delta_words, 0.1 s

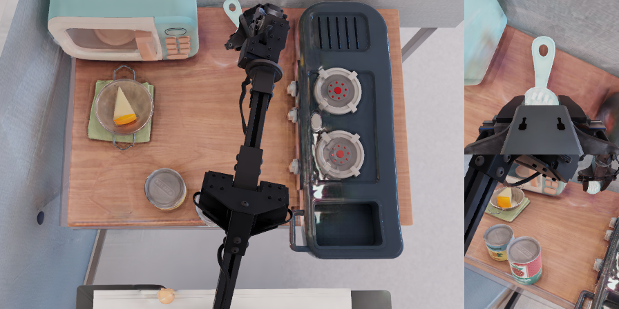R 56 826 357, -15 94 32, 90 0 44, 37. Camera 888, 3 98 18, 100 -3 0

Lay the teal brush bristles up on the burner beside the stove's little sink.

R right 2 up 1 near 1 tipnear 1 close 37
